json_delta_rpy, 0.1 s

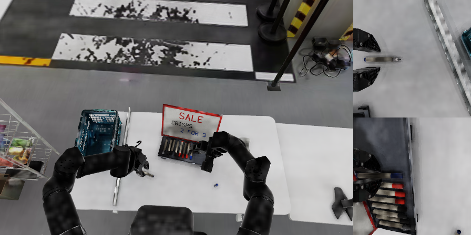R 550 -137 54, 24 43 -87, 13 87 47, 10. L 423 135 49, -6 -16 -99, 93 -38 0, 29. Camera 35 -28 1380, 48 0 -88, 2 -100 2

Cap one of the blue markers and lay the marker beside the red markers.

{"right": {"position": {"x": -0.1, "y": -0.4, "z": 0.6}, "grip": 0.25}, "left": {"position": {"x": 0.1, "y": 0.1, "z": -1.8}, "rotation": {"roll": 0.0, "pitch": 0.1, "yaw": 0.2}, "grip": 0.31}}
